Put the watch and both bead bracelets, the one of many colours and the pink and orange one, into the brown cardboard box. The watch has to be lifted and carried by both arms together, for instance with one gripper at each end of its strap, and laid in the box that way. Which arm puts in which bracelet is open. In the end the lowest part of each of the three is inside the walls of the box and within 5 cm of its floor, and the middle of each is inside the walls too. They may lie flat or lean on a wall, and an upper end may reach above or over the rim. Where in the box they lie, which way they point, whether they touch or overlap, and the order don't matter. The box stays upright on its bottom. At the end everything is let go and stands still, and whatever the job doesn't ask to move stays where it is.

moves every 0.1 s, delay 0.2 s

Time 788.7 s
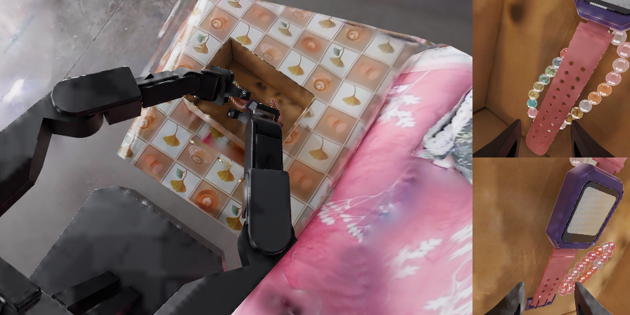C579 R524731325525589537530456585039e514647243 L492729353531587537472546416039e416647309

R503493501 L502496495
R501485500 L499487499
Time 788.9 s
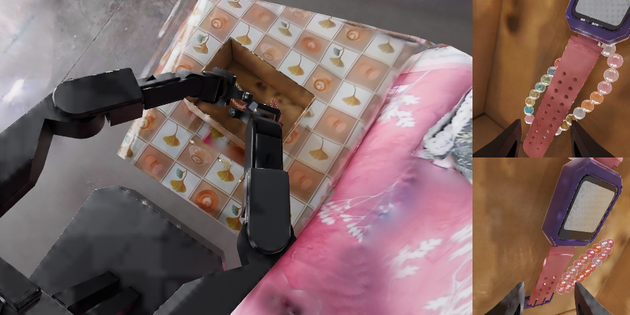C579 R524731325526589537531456585039e513647243 L493729351532587536471546416039e417647309

R501475501 L498479501
R500461501 L496464504
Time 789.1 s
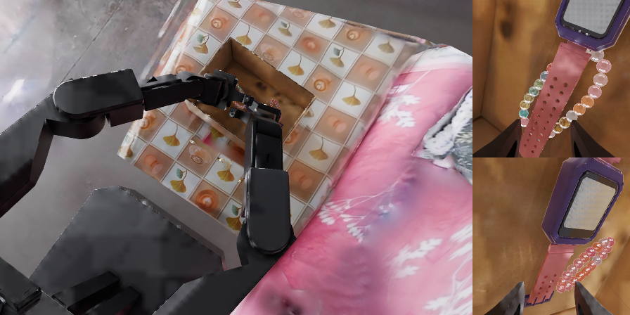C579 R525731325528589536530457585039e513647243 L494729349531588536469545416039e417647309

R506453498 L491455510
R507447492 L487448506
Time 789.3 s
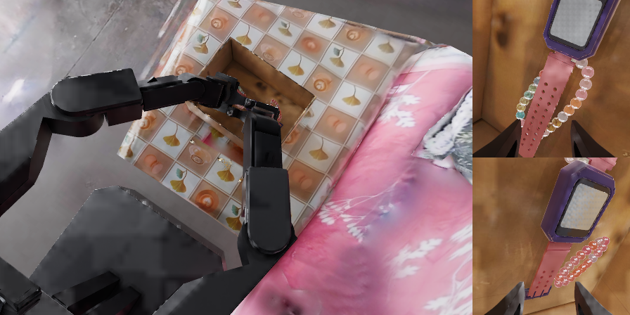C579 R523725325528589535529458586039e515644242 L494724347530589535467544416039e414644311

R506445486 L483446500e460479523
R505446478e530484463 L476449495e452483523
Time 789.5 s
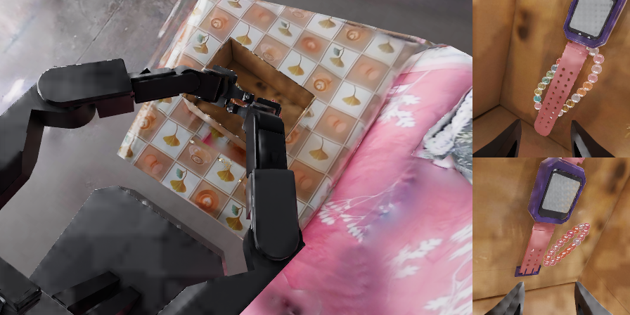C579 R524716324529589535530457585039e518639239 L492715348530588536469545416039e409639314

R506448472e530487459 L472453493499501497500
R504460470503499503500 L470464492
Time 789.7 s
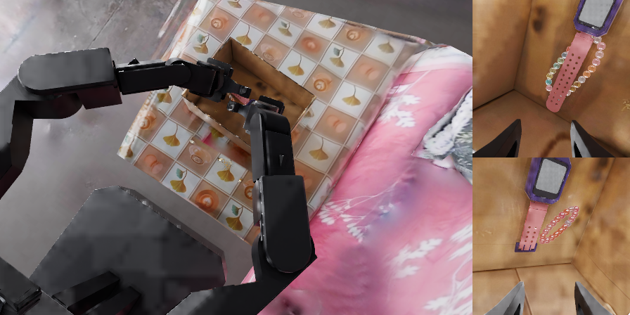C579 R525709321529589534530457585039e522637235 L489707348530588536469545416039e404636317

R506468472 L472471494
R503478481 L480483495
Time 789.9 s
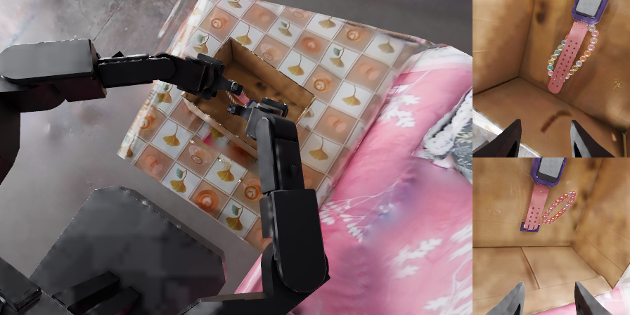C579 R526701315528590535531457585039e527635229 L484699346530588536469545416039e396634321

R502486488 L487491498
R501490491 L491493500
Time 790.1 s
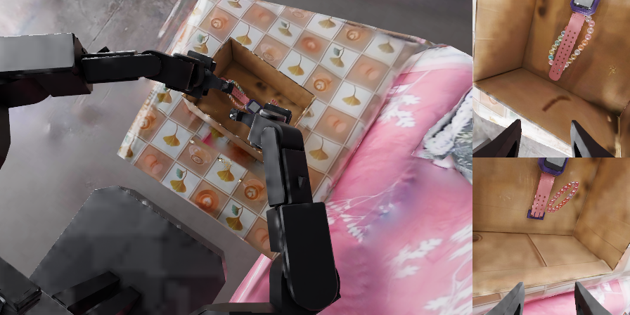C579 R527696310528589535530457585039e530633223 L479694344531588536468545417039e389632323

R503491493 L492494503
R505491496 L493494506
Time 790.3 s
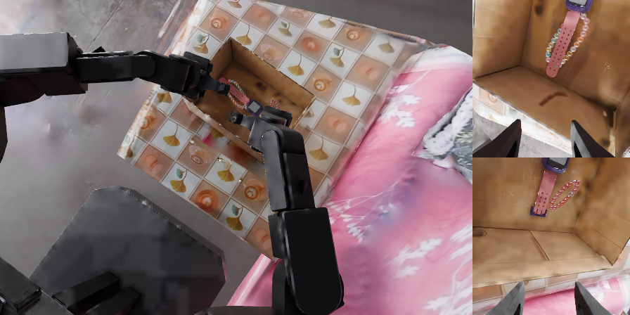C579 R525696309527589536529457586039e531632222 L478694343532588535467545417039e387631323

R505492497 L494495507
R504492498 L494495506
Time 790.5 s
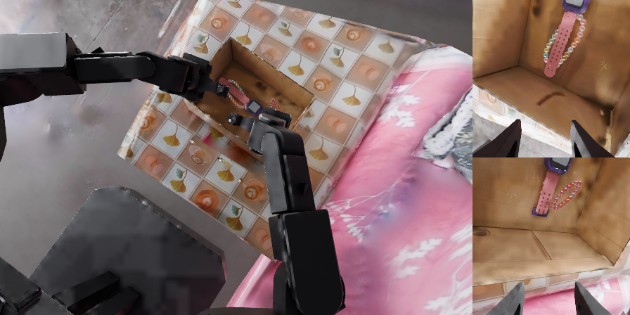C579 R526695308527589536529457586039e531632221 L478694343532588535467545417039e387631324

R504492498 L494496507
R504492498 L494496507
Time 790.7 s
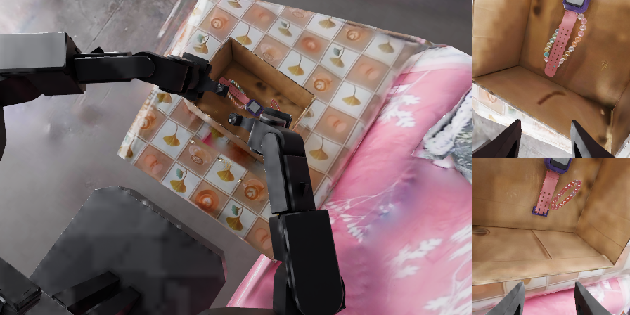C579 R526695308527589536529457586039e531632221 L478694343532588535467545417039e387631324

R504494498 L495497507
R503497498 L498498503
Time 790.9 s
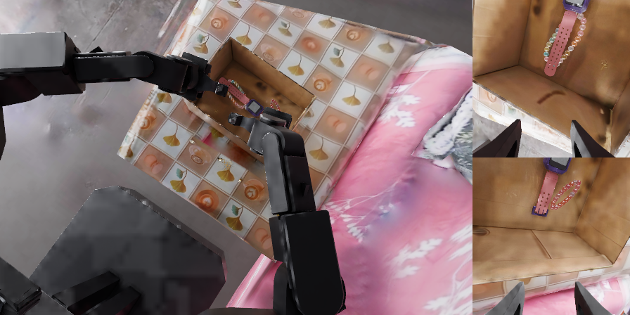C579 R526695308527589536529457585039e531632221 L477693343532588535468545417039e386631324

hold
hold
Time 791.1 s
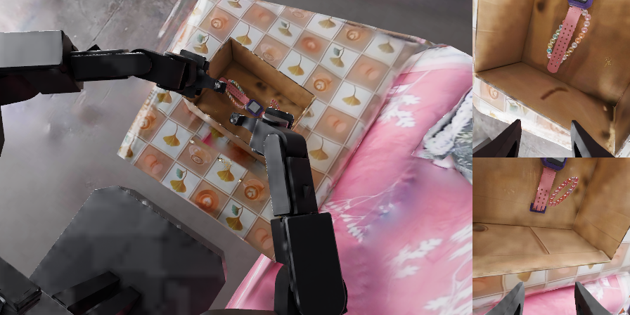C579 R527694308527589537530456585039e532632220 L476693344532588536468545417039e386631324

hold
hold
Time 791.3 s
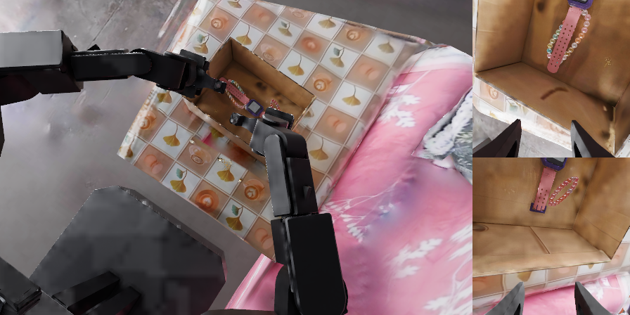C579 R527693308527589537530456585039e532632220 L476693344532588535468545416039e386631324

hold
hold
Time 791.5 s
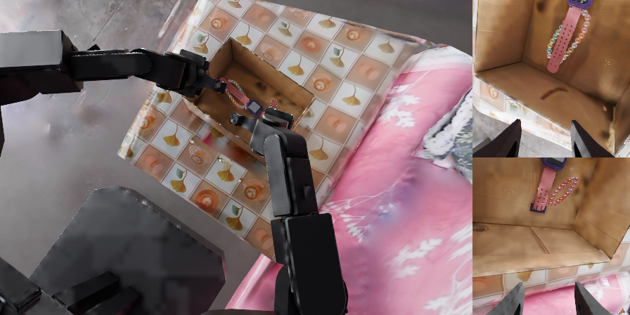C579 R527693308527589537530456585039e532632219 L476693344532588535468545416039e386631324

hold
hold
